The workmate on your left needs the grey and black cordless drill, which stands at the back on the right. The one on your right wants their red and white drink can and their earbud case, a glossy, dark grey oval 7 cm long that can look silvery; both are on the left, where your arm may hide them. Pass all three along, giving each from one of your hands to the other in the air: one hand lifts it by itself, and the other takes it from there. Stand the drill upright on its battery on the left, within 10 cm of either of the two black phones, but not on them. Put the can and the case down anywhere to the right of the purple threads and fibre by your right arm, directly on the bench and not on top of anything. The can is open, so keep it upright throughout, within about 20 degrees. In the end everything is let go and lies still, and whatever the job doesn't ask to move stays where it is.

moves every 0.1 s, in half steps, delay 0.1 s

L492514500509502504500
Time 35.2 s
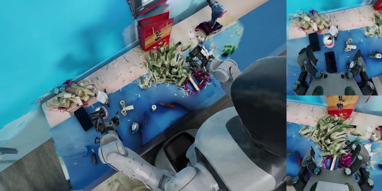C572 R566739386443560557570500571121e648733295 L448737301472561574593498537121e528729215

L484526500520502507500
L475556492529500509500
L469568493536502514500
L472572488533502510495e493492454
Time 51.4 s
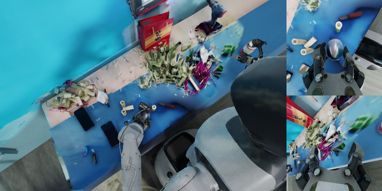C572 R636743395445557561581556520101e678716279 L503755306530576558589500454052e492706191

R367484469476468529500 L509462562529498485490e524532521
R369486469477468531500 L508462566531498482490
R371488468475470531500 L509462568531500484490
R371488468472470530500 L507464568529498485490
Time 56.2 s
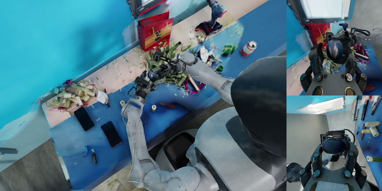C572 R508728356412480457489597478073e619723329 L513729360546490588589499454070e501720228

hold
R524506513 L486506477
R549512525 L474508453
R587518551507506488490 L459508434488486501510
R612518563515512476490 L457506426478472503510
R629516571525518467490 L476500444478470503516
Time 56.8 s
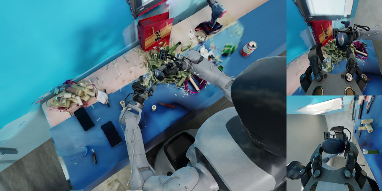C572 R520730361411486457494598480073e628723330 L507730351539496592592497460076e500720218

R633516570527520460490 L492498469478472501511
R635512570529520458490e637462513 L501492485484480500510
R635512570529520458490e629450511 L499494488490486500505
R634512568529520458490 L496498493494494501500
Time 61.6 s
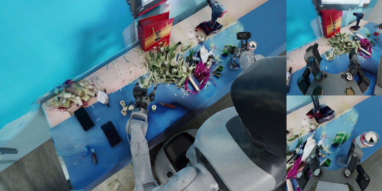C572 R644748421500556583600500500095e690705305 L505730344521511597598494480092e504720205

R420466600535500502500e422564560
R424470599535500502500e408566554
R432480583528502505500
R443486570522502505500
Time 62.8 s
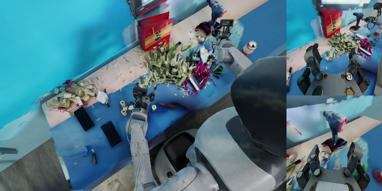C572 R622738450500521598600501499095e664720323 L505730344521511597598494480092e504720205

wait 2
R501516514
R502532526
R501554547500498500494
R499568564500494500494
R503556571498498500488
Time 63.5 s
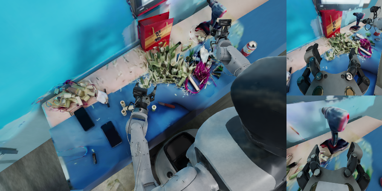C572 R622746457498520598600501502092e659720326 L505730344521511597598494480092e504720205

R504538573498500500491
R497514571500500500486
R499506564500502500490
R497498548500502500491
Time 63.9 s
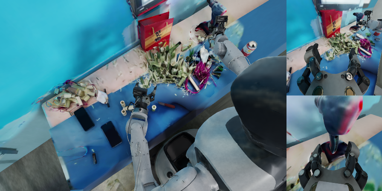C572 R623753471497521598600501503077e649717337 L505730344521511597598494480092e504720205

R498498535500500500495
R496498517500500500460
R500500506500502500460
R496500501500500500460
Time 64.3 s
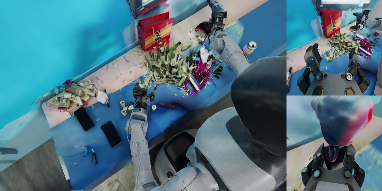C572 R623753477498521598600501502049e643714343 L505730344521511597598494480092e504720205

R498502500500498500460
R498500499500498500467
R498500499500500500467
R498502499500500500467
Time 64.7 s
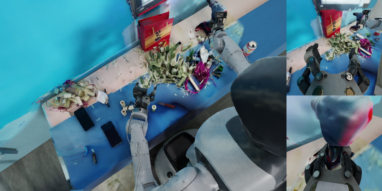C572 R623753477498521598600501502034e643714342 L505730344521511597598494480092e504720205

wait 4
R499480494
R498458490
R499424486
R503390487506498499490
R493368473511490501490
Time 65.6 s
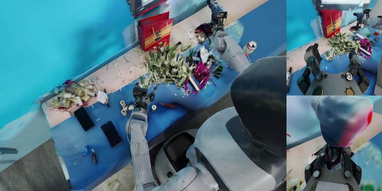C572 R622750473498527596600501502033e649715339 L505730344521511597598494480092e504720205

R483366455513484501490
R470392427510478500490
R461410411510474500490
R449420403511470501490
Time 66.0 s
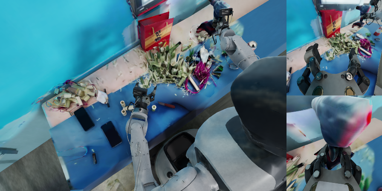C572 R617733460486525596599502514033e664715331 L505730344521511597598494480092e504720205

R441426403509468502490
R427434407508468500490e539496457
R418440409510468500490e524500463
R406450412509468504490
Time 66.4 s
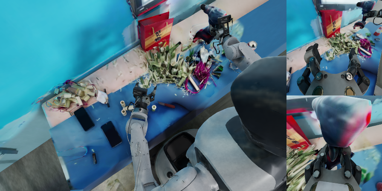C572 R601725438462525589592502538033e675714321 L505730344521511597598494480092e504720205

R399460416507468504490
R393466417507468504490
R388470414507466504490
R386468415507466504490
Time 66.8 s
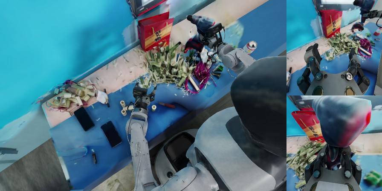C572 R584724422445525580583503556033e676714318 L505730344521511597598494480092e504720205

R387466417507468504490e477516506
R385462419508468506490e467520508
R386464421508466508490
R386468421508466508490
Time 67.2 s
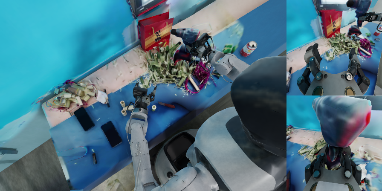C572 R561725404428525565567503574033e672717319 L505730344521511597598494480092e504720205

R386470423506468507490
R387476425506470507490
R387476427506470507490
R388478429504470509490
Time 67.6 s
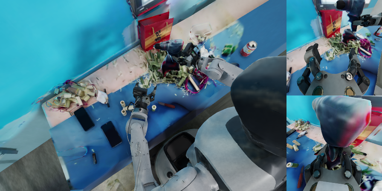C572 R537726385414524544546503589033e662721323 L505730344521511597598494480092e504720205

R388478431504470509490e426524510
R400478438504472509490e428520508
R408476445502476510490
R423474457504480507490
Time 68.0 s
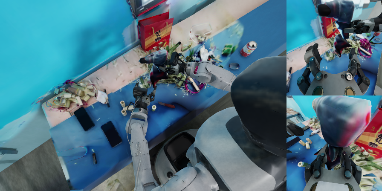C572 R517729371406524526527503596033e650725325 L505730344521511597598494480092e504720205

R436472464504484507490
R453468477504490509490
R465470482502492510490
R478468493502496508490
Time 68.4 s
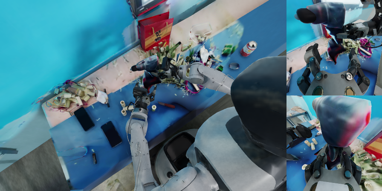C572 R509730365404523518519503598033e643726326 L505730344521511597598494480092e504720205

R488466501504498507490
R493466504504500507490
R495468503502500508490
R495468503502500508490
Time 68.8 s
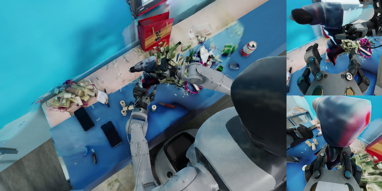C572 R507730364404523517518503598033e641726326 L505730344521511597598494480092e504720205

R495468503502500508490
R495468503504500507490
R495468503504500507490
R495468503502500508490
R495466503502500508490
R495468503502500508490
R495468503502500508490
R495466503502500508490
R495466505504500507490
R495468505504500507490
R495466505504500507490
R495466503502500508490
R495466503502500508490
R495468503502500508490
R495466505504500507490
R495466505504500507490
R495466503504500507490
R495468503502500508490
R495468503502500508490
R495468503502500508490 L508514523501498498500
R495468503504500507490 L513528546501498496500
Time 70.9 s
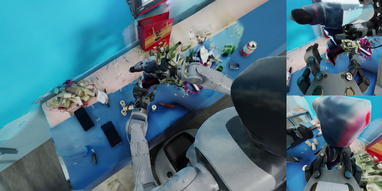C572 R507730364404523517518503598033e641726326 L504731346520511597598494481092e505721208

R495468503504500507490 L524536572500500492500
R495468503502500508490 L526534586500500494500
R495466503502500508490 L525520583
R495466503502500508490 L520508573
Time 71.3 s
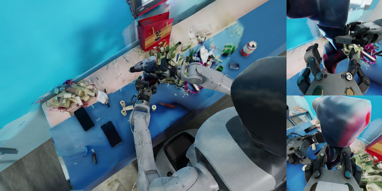C572 R507730364404523517518503598033e641726326 L509738361520510597598490481092e508724220

R495468503502500508490 L512502557
R495466503504500507490 L511502545
R495466503504500507490 L506502523500500498460
R495466503502500508490 L504500509500500498460
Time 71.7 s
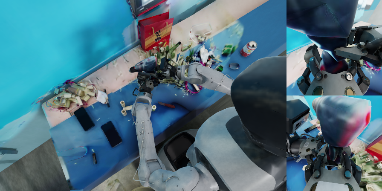C572 R507730365404524517518503598033e641726326 L511738369520510597598490481081e509724229

R495466503502500510490 L502502501500500500460
R497468503502500508490 L502500501500500502460
R497470503504500507490 L502502501500500502460
R496470501504500507490 L502502501500500500460
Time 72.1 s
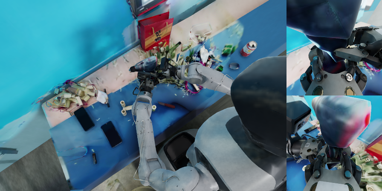C572 R507730365404523517518503598032e641726326 L511738370520510598598489481071e509724230

R496470501502500508490 L502502501500500500460
R496470501501500506490
R496470501501498506490
R496470501502498508490
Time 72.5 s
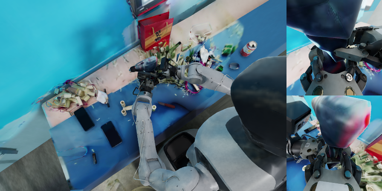C572 R507730365404523517519503598032e641726326 L511738370520510598598489481070e509724230

R494470501504500507490
R496470501504500507490
R496470501502500508490
R496470501502500508490
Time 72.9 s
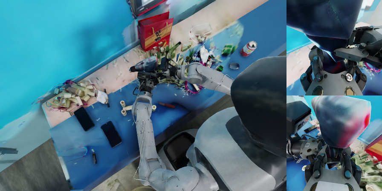C572 R507730365404523517518503598032e641726326 L511738370520510598598489481069e509724230

R496470501501500506490
R496478501501500506507 L502496500
R496484501502498508500 L502490500
R494494501502498508522 L500484500
R496504501503500505522 L502480500
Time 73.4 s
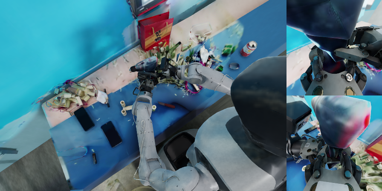C572 R507730365404521517518503598038e641726326 L511739370519512597598490482068e509724230

R502506500502500501527 L502476501
R508510498500500500515 L500470502
R532504496500500500508 L499468504506500499460
R555502490 L497466505508500498460
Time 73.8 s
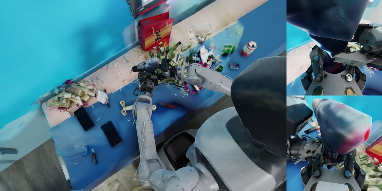C572 R507730365403519517518503598064e643726325 L512740369520514597598490481065e509724229

R589498486 L491466506508498498460
R613496480 L487466507508496498460
R607498482 L489466507508498498490
R593502485 L493466506508500498490
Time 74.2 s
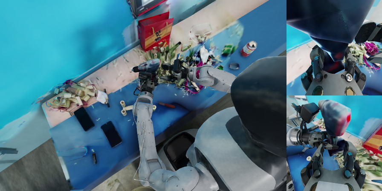C572 R527728361403518517518503598065e660722322 L512740369520514597598490482064e509724229

R567502489 L480458495508496498490
R549502492e545480483 L463450484508492498490
R526500496e521492486 L438436468509486496490
R510502500 L425430455509484496490
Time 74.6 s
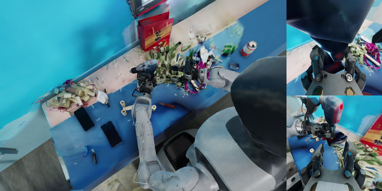C572 R536728360403519517518503598065e671718319 L508738366517515597598489485064e508724225

L409426440508482498490
L401428434508480498490
L396436429508478498490e499494438
L395448427506478499490e504492441
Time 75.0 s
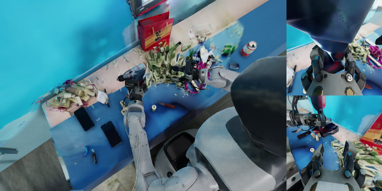C572 R537728359403519517518503598065e672718319 L490730353504515599599487498064e506723214

L394460423506478499490
L390466422508478498490
L390468422508478498490
L390466422506478500490
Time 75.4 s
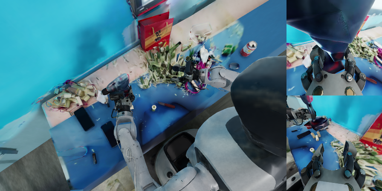C572 R537728360403519517518502598065e672718319 L467729336488516598598485515064e506720201

L392466422506478500490
L390466422506478500490e507490469
L390472422506478500490e509494477
L388476421506476500490
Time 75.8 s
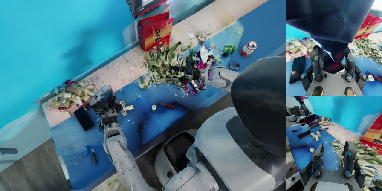C572 R537728360403519517518502598065e672718319 L449728322475517595595484527064e507718194

L390482420506476500490
L388480421506478500490
L388484421506478500490
L388486421507478502490
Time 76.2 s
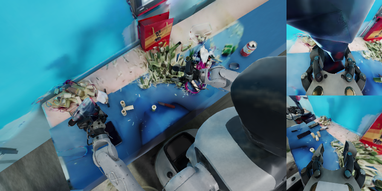C572 R537728360403519517518502598065e672718319 L428731306461518590589482542064e507716191

L390488422505478503490
L388488423505478503490e486498512
L391486428507478504490e482500519
L394488431509478504490
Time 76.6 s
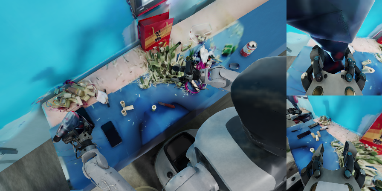C572 R537728360403519517518502598065e672718319 L405737288447520582580482557063e504715192

L414504445507486502490
L427512456507488504490
L449514476508492506490
L469518491507498504490
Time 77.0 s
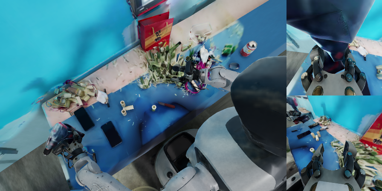C572 R537728360403519517518502598065e672718319 L394746278440521578576482563063e500714195

L480506501507500504490
L480492501507498504490
L483474504508500506490
L487466505508500506490
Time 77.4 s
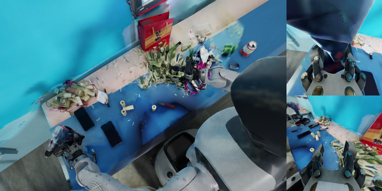C572 R537728360403519517518502598065e672718319 L392754277441522577575482563063e498714198

L487462505508498506490
L485460506508498506490
L487460505510500506490
L487460507510500506490
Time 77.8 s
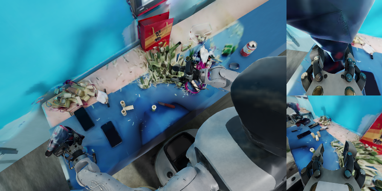C572 R537728360403519517518502598065e672718319 L392754277441521577575482563063e498714199

L487460505507498504490
L487460505507498504490
L489460505508500506490
L486462503508500506490
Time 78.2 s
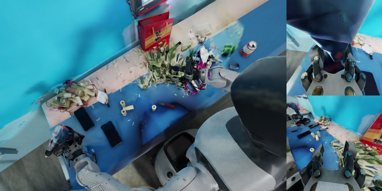C572 R537728360403519517518502598065e672718319 L392754277441522578576482563063e498714199

L486462501508500506490
L486464501508498506490
L486460503508498506490
L486460503507498504490
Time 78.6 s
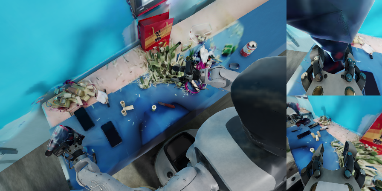C572 R537728360403519517518502598065e672718319 L392754277440521577575482563063e498714199

L489462505507500504490
L486462503510500506490
L486462501508498506490
L484462502508498506490
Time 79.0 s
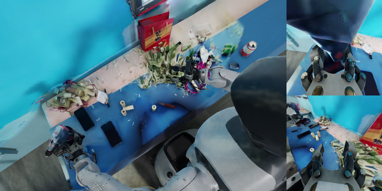C572 R537728360403519517518502598065e672718319 L392754277441521578576482563063e498714199

L489462505508500506490
L487462505507500504490
L486462503507498504490
L483478504513502501490
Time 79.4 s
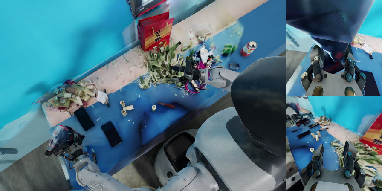C572 R537728360403519517518502598065e672718319 L392754277441522578576482563063e497714199

L477496508518508498490
L476504504514506499490
L476494502513500501490
L482484502511498503490
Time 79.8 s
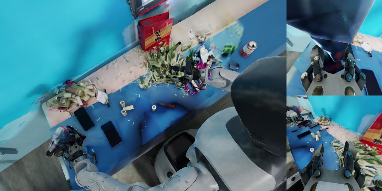C572 R537728360403519517518502598065e672718319 L391760277445520581578475558063e494713204

L488490503507498504490
L494498501505500503490
L496506501
L498506500
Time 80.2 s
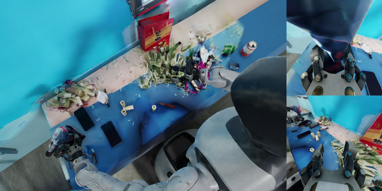C572 R537728360403519517518502598065e672718319 L390760278445515582578474557063e491713207

L498504499
L500504498500498500514
L500504498500498500513
L500502498500498500511
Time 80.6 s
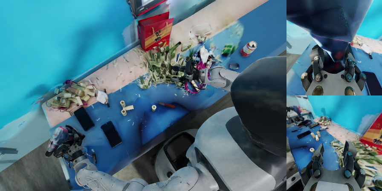C572 R537728360403519517518502598065e672718319 L390760278445515582578475557073e491713208

hold
hold
hold
hold
L500498498500500498517
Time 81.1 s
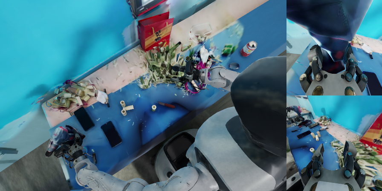C572 R537728360403519517518502598065e672718319 L390761278445515582578475557075e492713208

L500496498500500500517
L511492479500500500511
L524492457
L542490428
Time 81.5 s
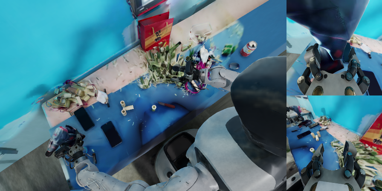C572 R537728360403519517518502598065e672718319 L393759275445515582578474557091e495713202

L555484412
L552478417
L544474429e541474418
L531476449e526474440
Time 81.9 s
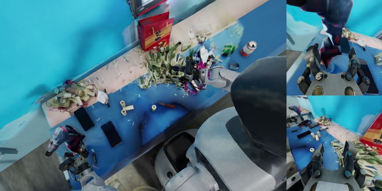C572 R537728360403519517518502598065e672718319 L403755259445515582577473557091e504712187

L522486466
L510492483
L500496494
hold
